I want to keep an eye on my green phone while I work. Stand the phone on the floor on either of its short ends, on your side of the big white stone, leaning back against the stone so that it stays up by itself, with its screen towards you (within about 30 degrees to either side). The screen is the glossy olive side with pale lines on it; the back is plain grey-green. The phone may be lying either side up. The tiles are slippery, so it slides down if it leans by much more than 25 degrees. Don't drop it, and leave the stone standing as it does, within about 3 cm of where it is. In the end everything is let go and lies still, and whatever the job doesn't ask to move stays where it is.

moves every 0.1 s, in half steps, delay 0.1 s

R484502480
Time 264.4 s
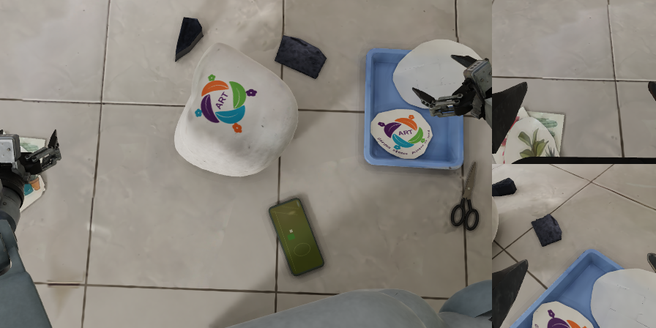C578 R588782359449559563578501563102e629714223 L397787330496559580600503503102e438738190

R468502462
R455506446496502499500
R455506446495504497500
R453504446493504496500
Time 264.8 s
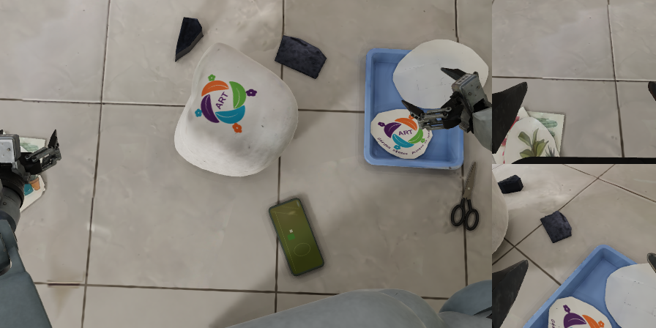C578 R582783351450560562579501561102e628713217 L397787330496559580600503503102e438738190

R456506444493506496500
R454508444493506496500
R452512443491504496500
R453510446491504496500
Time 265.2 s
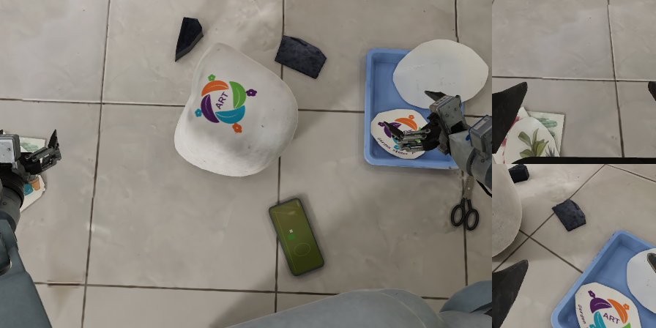C578 R573785341455565561582502557102e624713208 L397787330496559580600503503102e438738190

R453510446493506496500
R452514443493506496500
R452516443491506496500
R454514444491506496500
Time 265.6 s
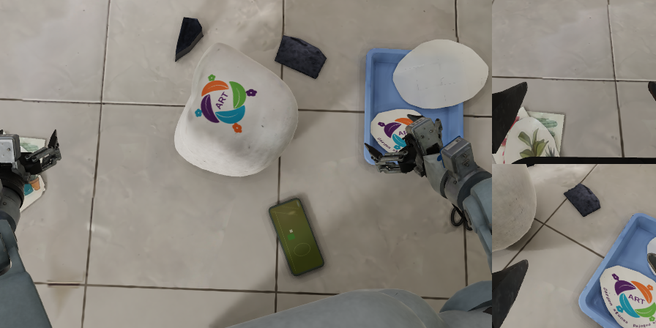C578 R565788330461571559585502553102e620712201 L397787330496559580600503503102e438738190

R453514446493506496500e490490475
R453518446491506496500e493490478
R452520443491504496500
R451518445490504498500
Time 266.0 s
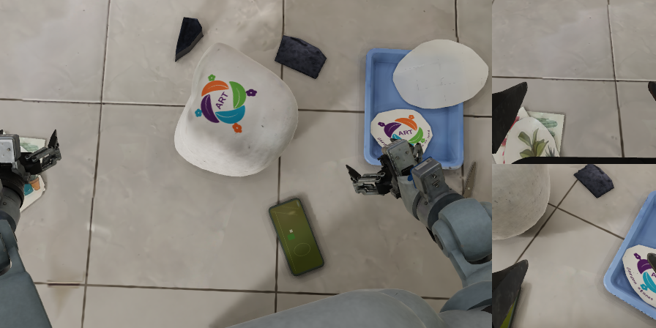C578 R557791320467575556587502549102e617711195 L397787330496559580600503503102e438738190

R454522444490506498500
R457522449493506496500
R455524446491506496500e483502486
R455526446491506496500e486502490
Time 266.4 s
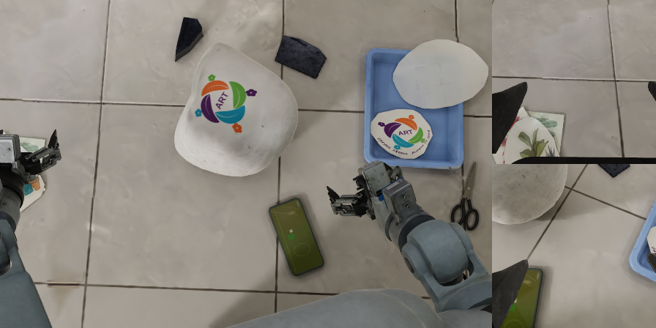C578 R547797308473580553590502544102e610713189 L397787330496559580600503503102e438738190

R453528446490506498500
R455532448490506498500
R456532451491506496500
R458536451491506496500e485512503
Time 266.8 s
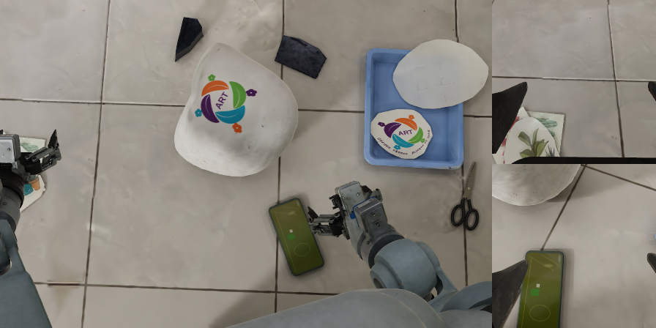C578 R540802300477584549592502540102e606714187 L397787330496559580600503503102e438738190

R457538455491506496500e493514511
R459544457491504496500
R456546459490506498500
R477530474495504497500e500514516
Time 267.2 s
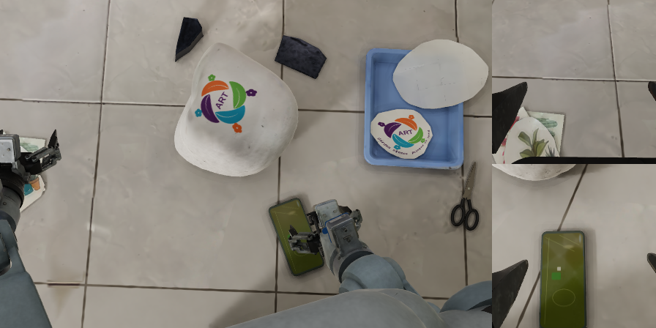C578 R532810291481587545594502535102e602717187 L397787330496559580600503503102e438738190

R483530484497502497500e517516531
R484534490497500497500
R477536482
R488522489e513512524
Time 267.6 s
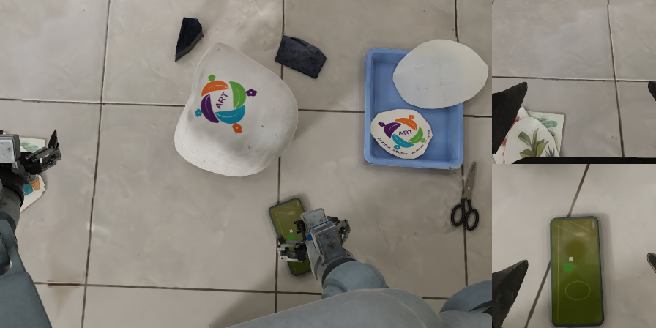C578 R528816287483589542594502533102e601720190 L397787330496559580600503503102e438738190

R495520495e523512534
R495520503500500498500
R494522501
R496518499e515512530
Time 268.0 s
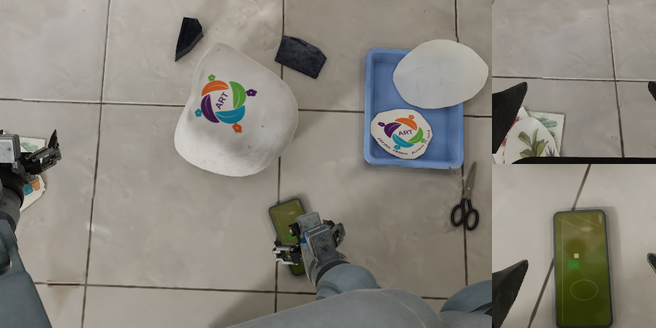C578 R526820286484589542594501533102e603722195 L397787330496559580600503503102e438738190

R498516500e524510539
R498516501
R494516501
R498514500
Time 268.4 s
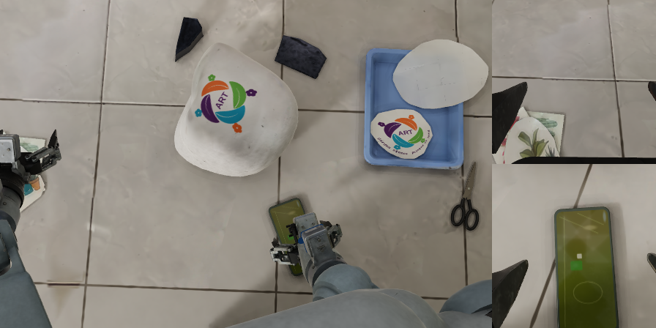C578 R526823286484589542595501532102e605723199 L397787330496559580600503503102e438738190

R498508500e511506523
Re511504521
hold
hold
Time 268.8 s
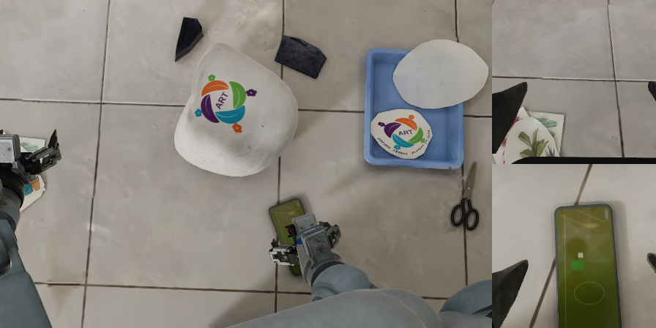C578 R525825286484589542595502532102e606724202 L397787330496559580600503503102e438738190

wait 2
R501522504
R500542508499500498500
R501536504
R497528503e502510525
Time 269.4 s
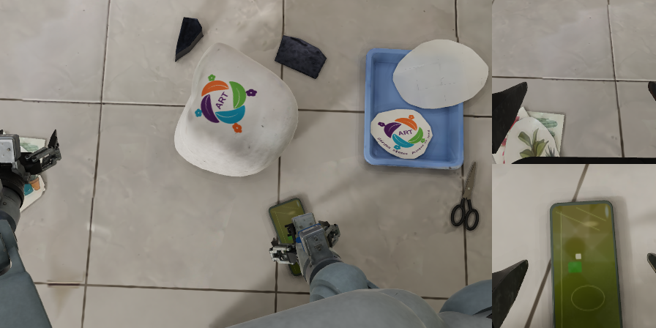C578 R526830287485590541595500532102e605726204 L397787330496559580600503503102e438738190

R497528503e506510528
R501530504
R500524500500502500500
R498518500
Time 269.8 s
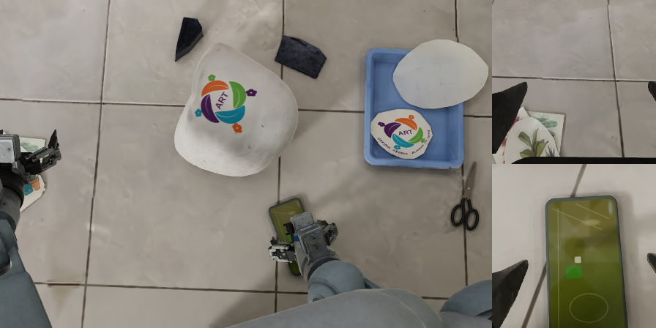C578 R526835288486590542595500532102e605728208 L397787330496559580600503503102e438738190

R496514499e504506517
R498514501e507506522
R500516502
R500516500
